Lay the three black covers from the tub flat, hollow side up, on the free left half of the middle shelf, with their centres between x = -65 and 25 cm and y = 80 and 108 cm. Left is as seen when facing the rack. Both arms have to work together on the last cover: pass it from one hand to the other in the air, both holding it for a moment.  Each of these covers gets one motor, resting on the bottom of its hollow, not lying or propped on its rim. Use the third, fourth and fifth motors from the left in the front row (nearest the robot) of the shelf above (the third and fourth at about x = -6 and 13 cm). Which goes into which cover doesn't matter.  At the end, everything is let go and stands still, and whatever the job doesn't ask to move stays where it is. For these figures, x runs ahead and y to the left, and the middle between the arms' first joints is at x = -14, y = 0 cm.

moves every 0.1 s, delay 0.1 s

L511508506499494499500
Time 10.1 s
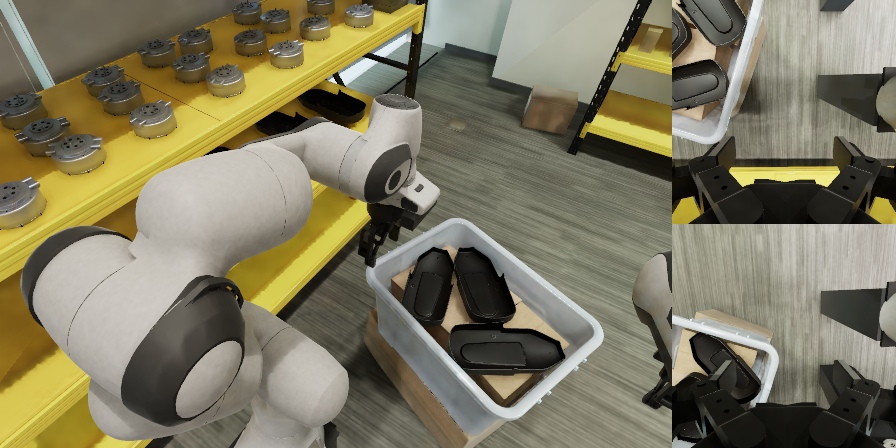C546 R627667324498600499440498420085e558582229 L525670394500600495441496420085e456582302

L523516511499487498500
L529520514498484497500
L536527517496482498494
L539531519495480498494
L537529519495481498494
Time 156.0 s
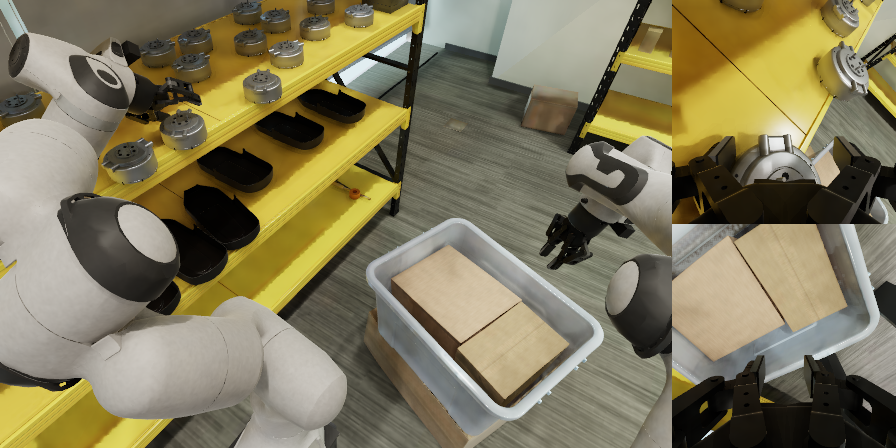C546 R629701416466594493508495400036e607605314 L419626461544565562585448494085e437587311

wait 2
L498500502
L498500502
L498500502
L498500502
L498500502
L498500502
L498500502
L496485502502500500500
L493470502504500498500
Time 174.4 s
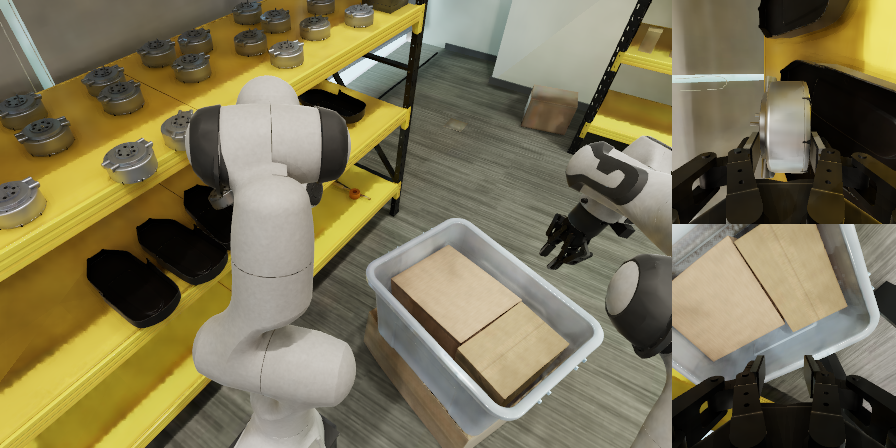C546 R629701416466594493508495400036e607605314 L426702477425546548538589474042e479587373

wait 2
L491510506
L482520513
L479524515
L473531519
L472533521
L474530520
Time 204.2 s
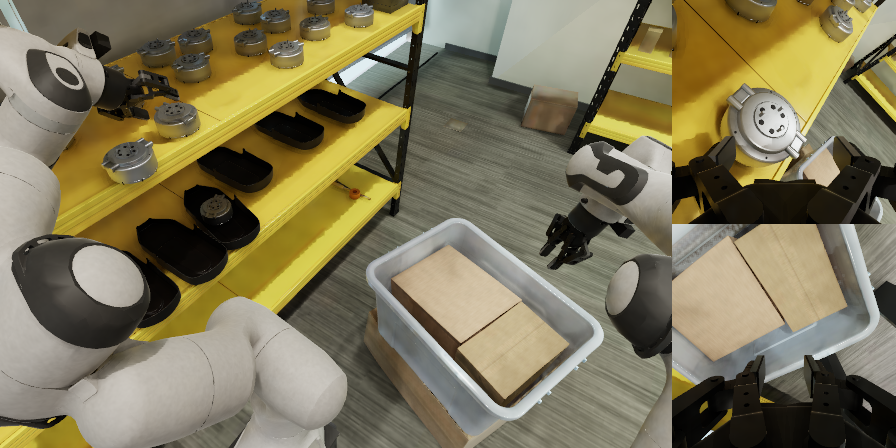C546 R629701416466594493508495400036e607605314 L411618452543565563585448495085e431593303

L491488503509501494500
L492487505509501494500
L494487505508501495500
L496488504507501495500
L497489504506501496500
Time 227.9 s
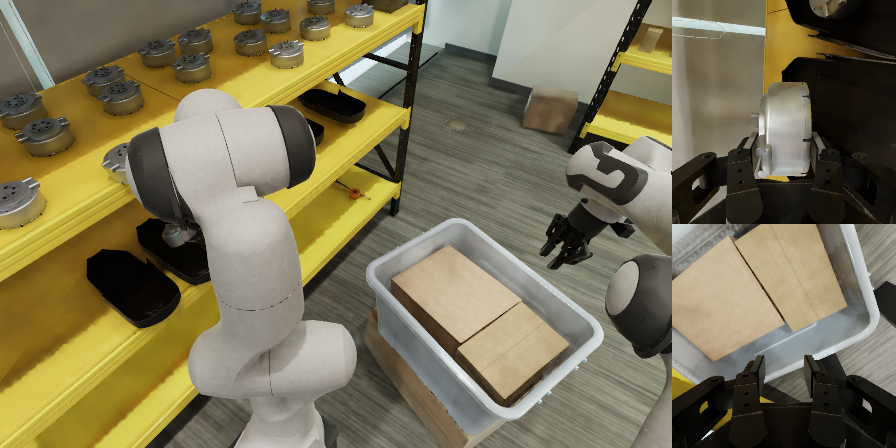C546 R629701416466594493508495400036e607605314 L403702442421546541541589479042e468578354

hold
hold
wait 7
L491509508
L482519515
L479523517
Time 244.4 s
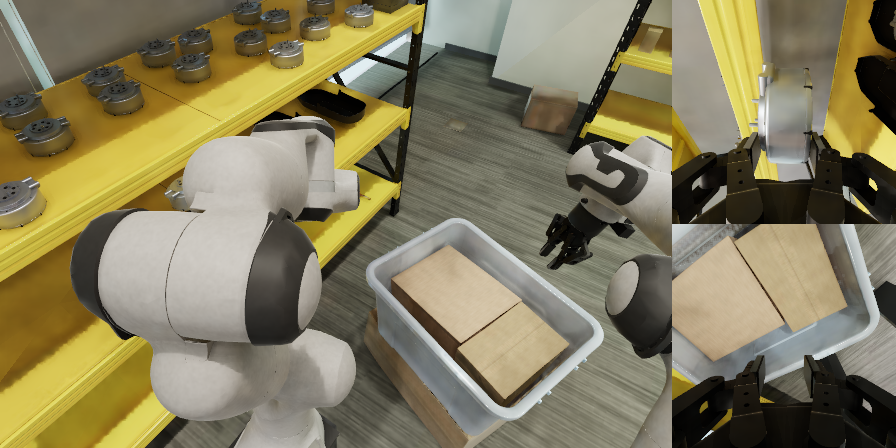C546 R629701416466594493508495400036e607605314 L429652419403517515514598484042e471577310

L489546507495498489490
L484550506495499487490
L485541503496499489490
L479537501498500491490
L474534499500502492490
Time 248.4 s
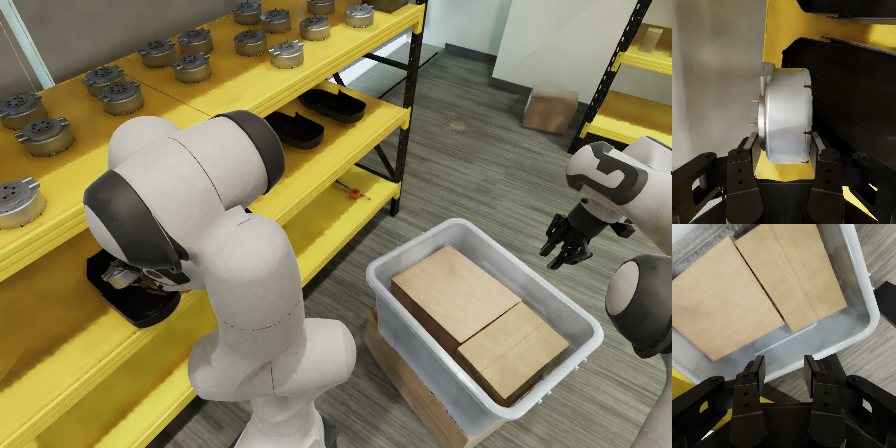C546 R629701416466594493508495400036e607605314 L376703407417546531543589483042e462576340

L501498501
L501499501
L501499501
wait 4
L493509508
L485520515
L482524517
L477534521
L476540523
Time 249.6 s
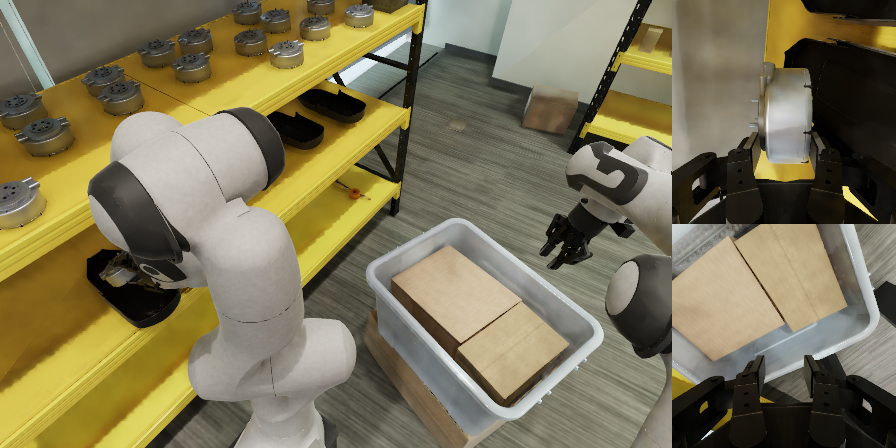C546 R629701416466594493508495400036e607605314 L374704410417546531544589485042e462578345

L476541523
L478538520
L480533516
L484524509
L486519506
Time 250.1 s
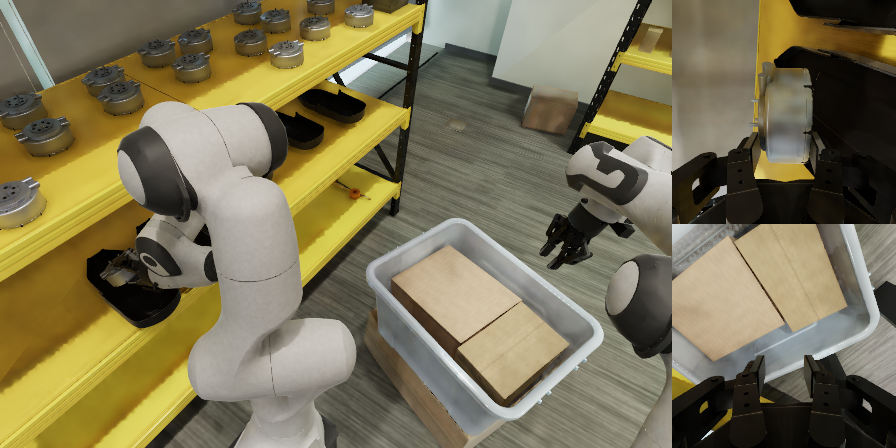C546 R629701416466594493508495400036e607605314 L367714417417546531543589484042e460584364

L487516503
L488514503
L490512501
L491513501
L491514501
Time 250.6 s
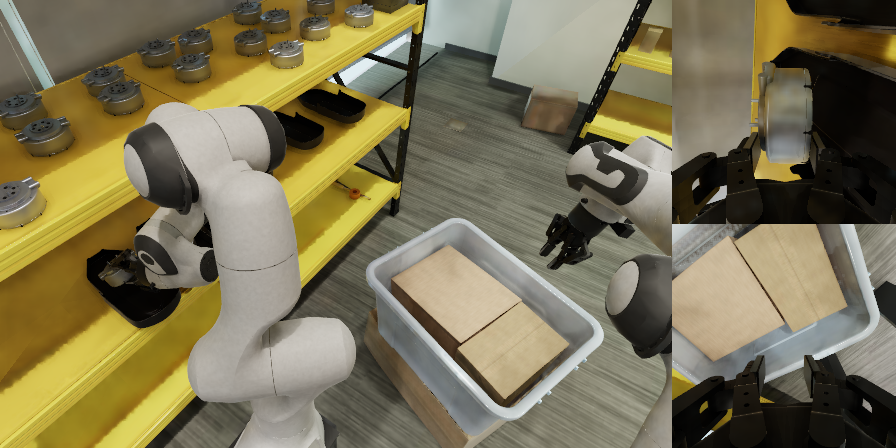C546 R629701416466594493508495400036e607605314 L364717419417546531543589483042e458588370

L491515502
L491516502
L492515501
L494513500
L495511499
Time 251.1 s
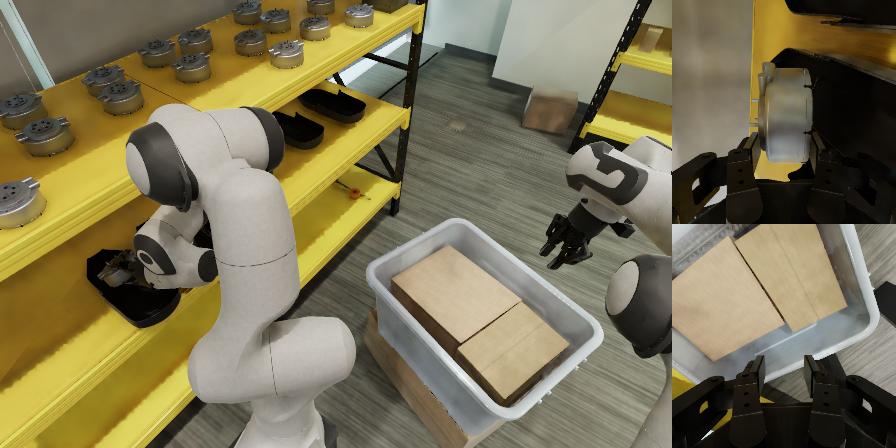C546 R629701416466594493508495400036e607605314 L363719420417546531543589483042e457589373

L496509498
L496508498
L496507497
L497507497
L498506498
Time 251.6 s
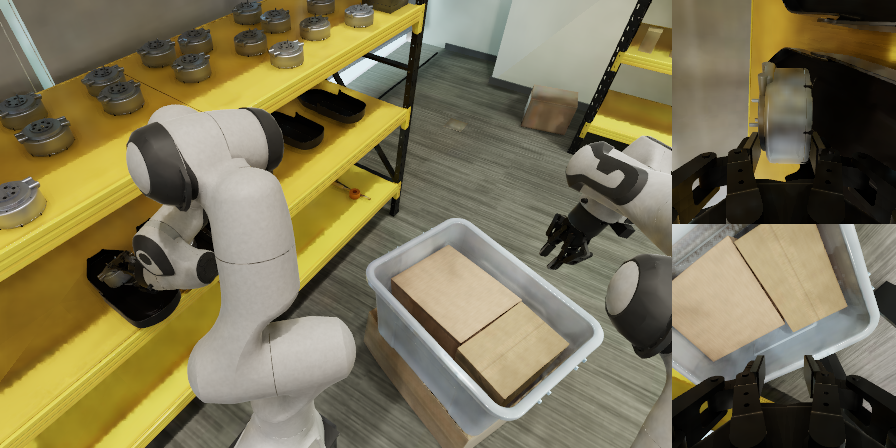C546 R629701416466594493508495400036e607605314 L362720420417546531543589483042e457590374

L499504500
hold
hold
L500498501
L500497500
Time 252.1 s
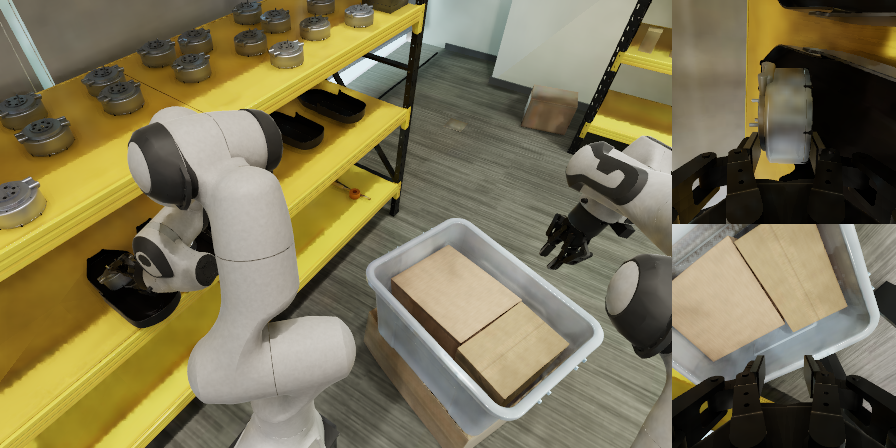C546 R629701416466594493508495400036e607605314 L361722420417547531543589483042e456592376

L501498499
L501498499
L501498499
L501498499
L501498499
L501498499
L501498499501500500528
L501498499501500500528
L501498499501500500528
L501499498500500500520
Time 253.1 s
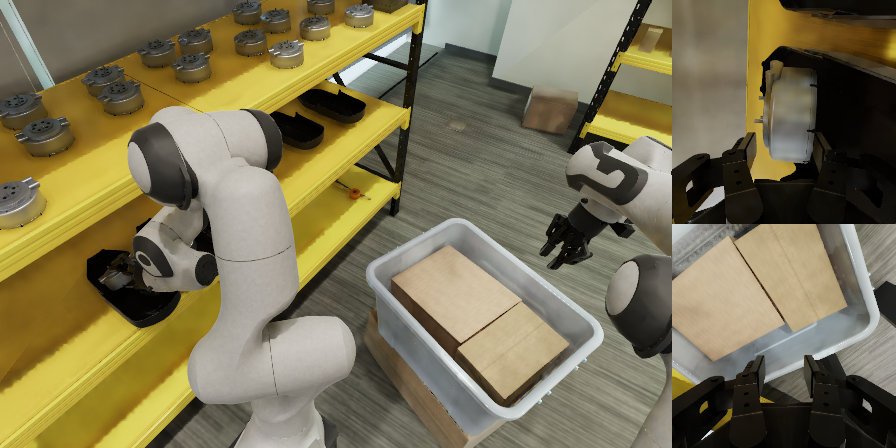C546 R629701416466594493508495400036e607605314 L361722421417546532543589483056e456592375

L501500497500500500507
L501501497
L501502496
L502502497
L502502497
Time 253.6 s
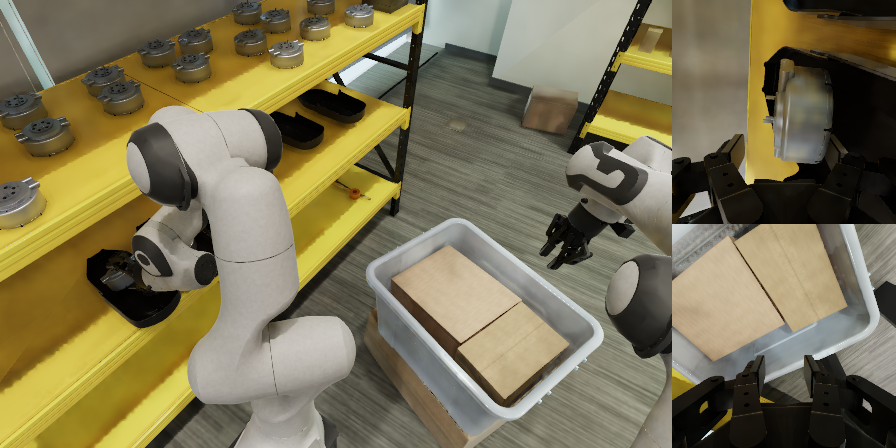C546 R629701416466594493508495400036e607605314 L361721421417546532543589484070e456591375

L502501498
hold
hold
L505502499
L509504498
L518500495
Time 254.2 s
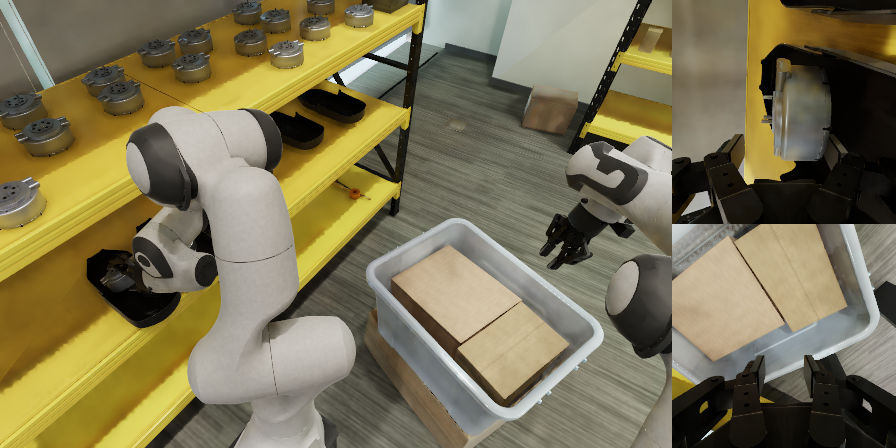C546 R629701416466594493508495400036e607605314 L362722419417546531543589484070e457591374

L525495494
L533481492
L538468490
L541459489
L543455487
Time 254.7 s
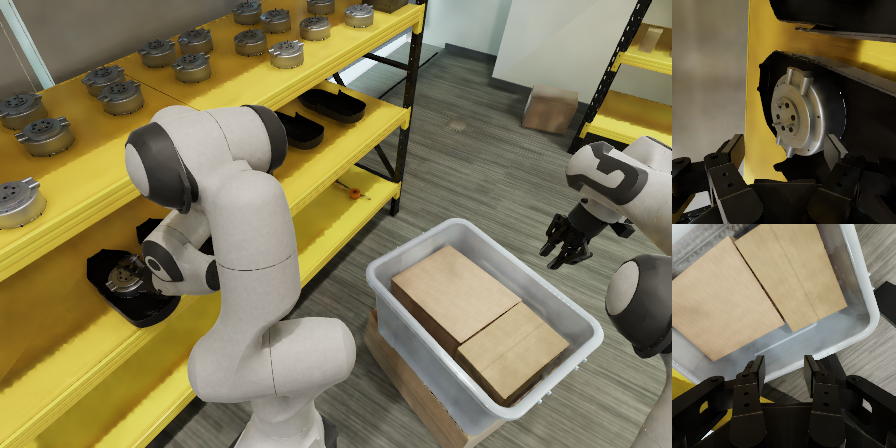C546 R629701416466594493508495400036e607605314 L370719418418546533543589484070e459587368

L546460492498497499500
L547465498498497498500
L545472503498497498500
L544477508497497498500
L544482512497497498500
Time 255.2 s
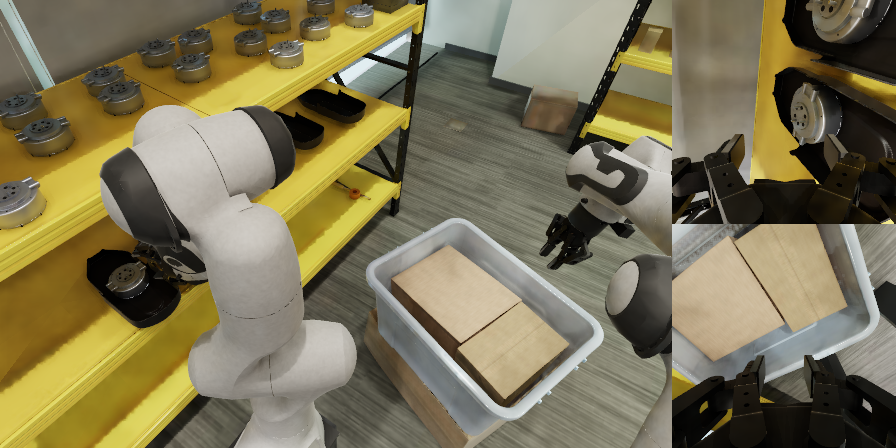C546 R629701416466594493508495400036e607605314 L387704418418547532545588485070e464577345

L545484515496497497500
L532490512496497498500
L532490512496497498500
L533490512496497497500
L539488515496497497500
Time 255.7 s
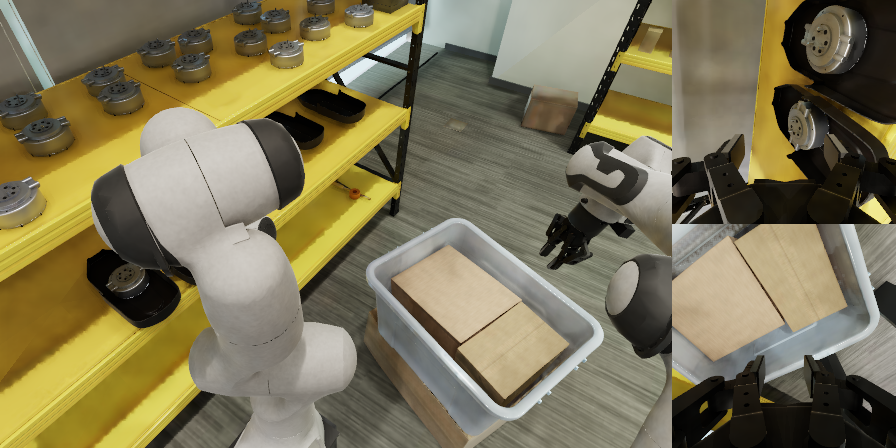C546 R629701416466594493508495400036e607605314 L399698423418549530547587486070e466575336

L531491512496498498500
L533489513497498498505
L535489512496497497505
L540488515496497496505
L532490512496498497500
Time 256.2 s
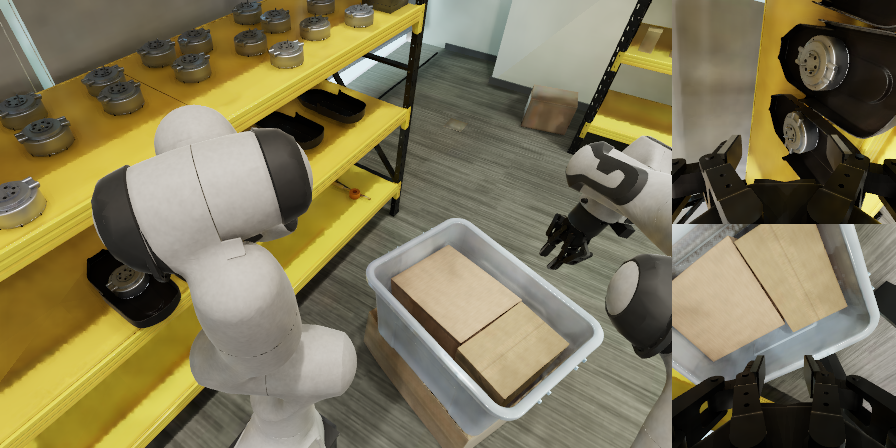C546 R629701416466594493508495400036e607605314 L411694428419552527550586486075e468575333

L533488515497498497505
L534488517496497496505
L537487519496497496500
L532489518496498497500
L529491517496499497505
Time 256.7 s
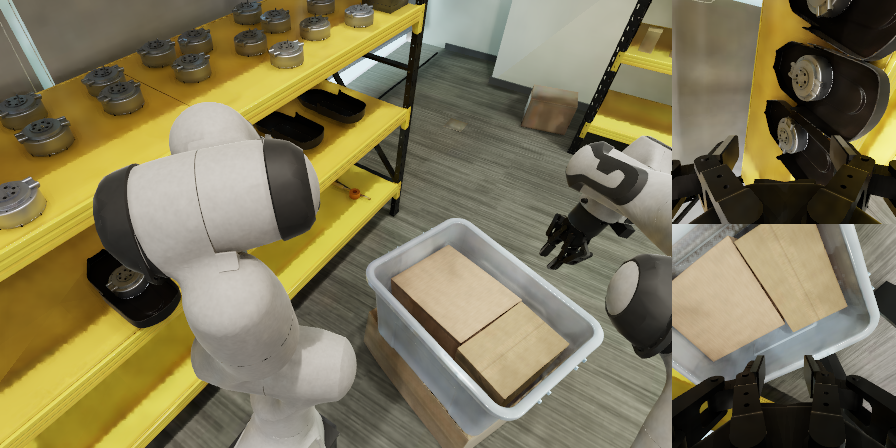C546 R629701416466594493508495400036e607605314 L423689432420554525553584486080e470575330

L526494514496498497505
L524495513496498497500
L522495512496498497500
L520496511496499497500
L518498510496499497500
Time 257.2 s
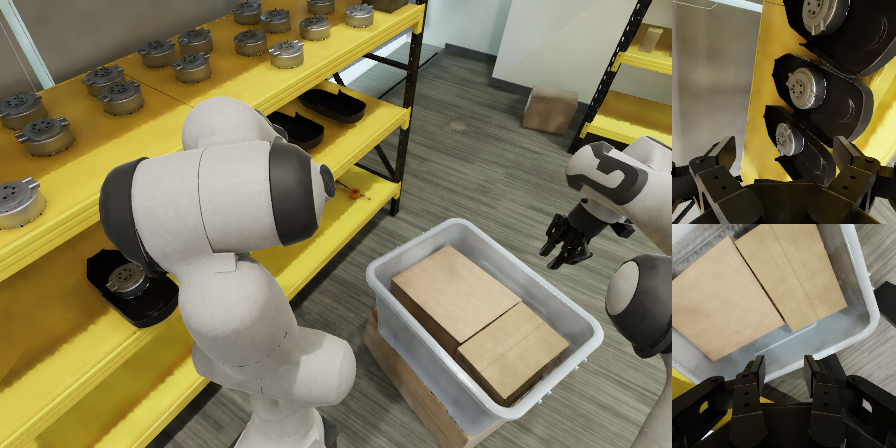C546 R629701416466594493508495400036e607605314 L430685436420555524554583487085e471574331

L516499509496499497500
L516500508496499497500
L516500508496499497500
L516500508496499497500
L514501507496499498500
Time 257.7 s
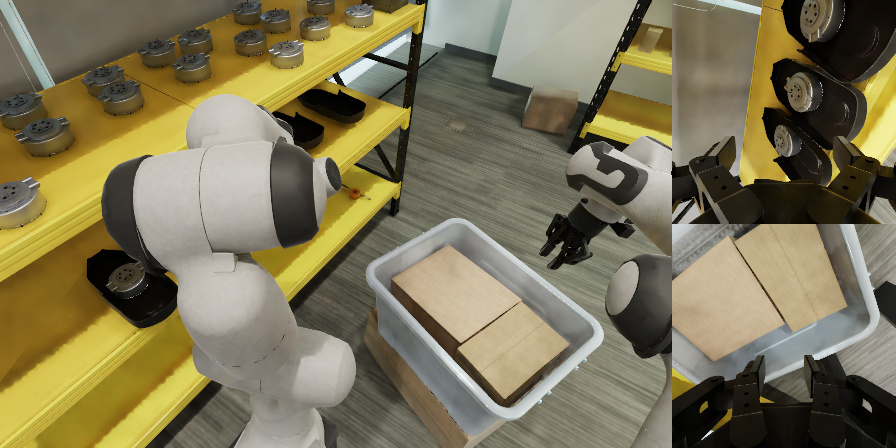C546 R629701416466594493508495400036e607605314 L433684438421556524555583487085e471574331

L511502506496499498500
L509503505496499498500
L509504504496499498500
L509504504496499498500
L509504504496499498500
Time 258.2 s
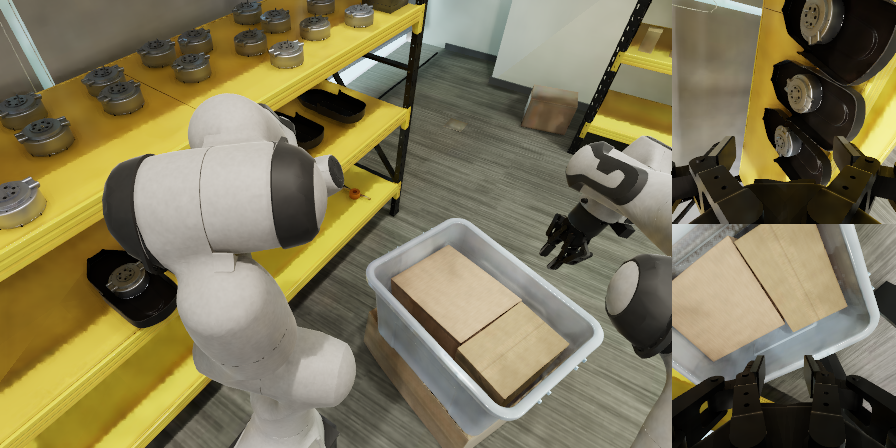C546 R629701416466594493508495400036e607605314 L435683438421557523555582486085e471574331

L507504505497499498500
L504504504
L501505503
L500505502
L499505501
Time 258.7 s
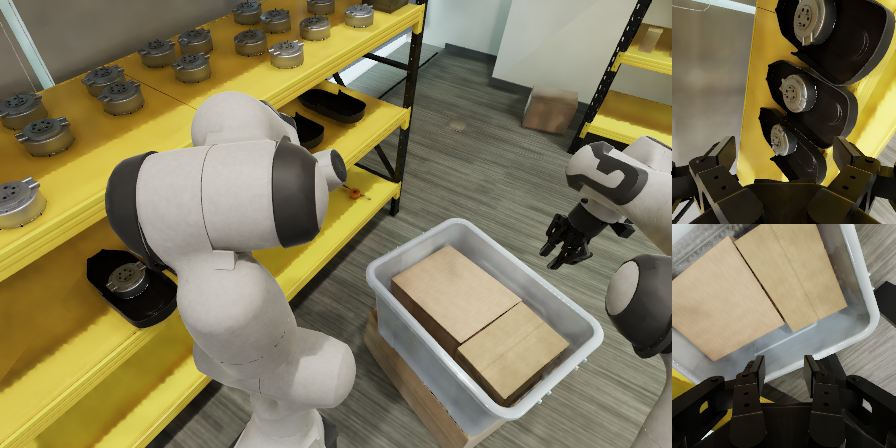C546 R629701416466594493508495400036e607605314 L437683439422559522557581485085e472574332

L500503501
hold
hold
hold
hold
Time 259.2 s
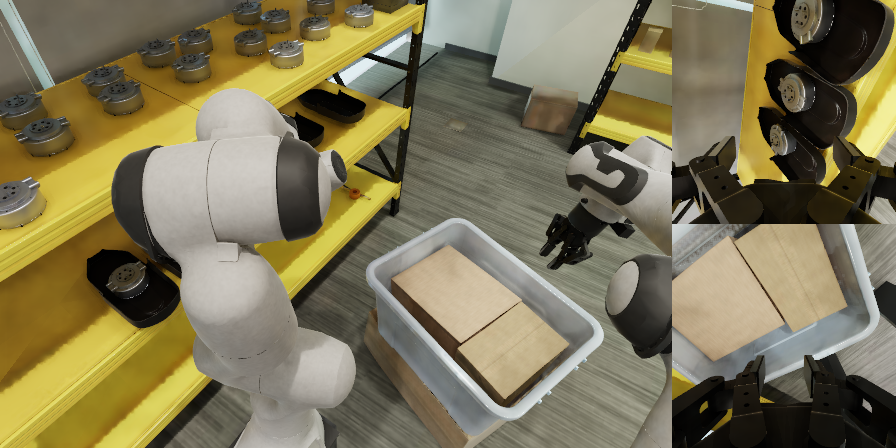C546 R629701416466594493508495400036e607605314 L437684440422559521556581484085e472574334

hold
hold
hold
hold
hold
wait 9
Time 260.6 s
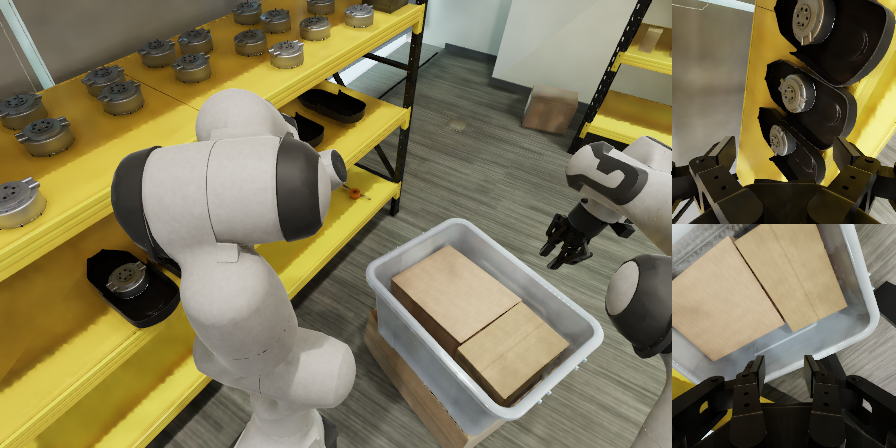C546 R629701416466594493508495400036e607605314 L437684440422558521557581485085e472574334

hold
hold
hold
hold
hold
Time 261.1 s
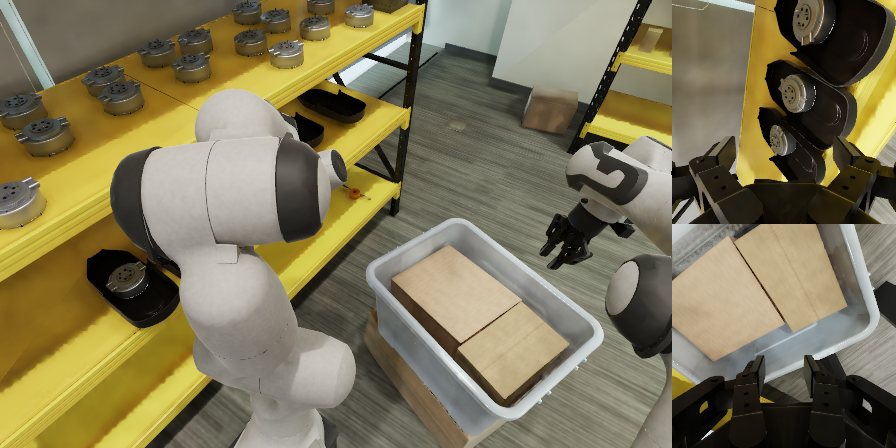C546 R629701416466594493508495400036e607605314 L437684440422559521557581485085e472574333

done
